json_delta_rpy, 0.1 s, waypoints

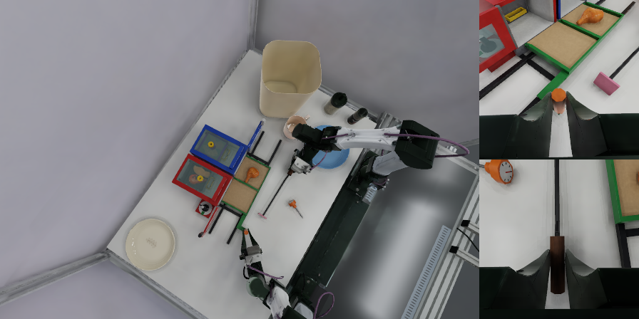R 284 -136 33, 5 81 -58, 100 -2 5, 18. L 318 186 64, 71 -69 -15, -69 -72 0, 16. Camera 405 95 986, 10 -15 -98, -84 -54 0

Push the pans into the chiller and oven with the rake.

{"right": {"position": {"x": -13.5, "y": 2.1, "z": -13.1}, "rotation": {"roll": 2.5, "pitch": 2.7, "yaw": 1.1}, "grip": 0.00}, "left": {"position": {"x": -1.5, "y": -0.2, "z": -3.1}, "rotation": {"roll": 0.1, "pitch": 0.3, "yaw": 0.2}, "grip": 0.09}}
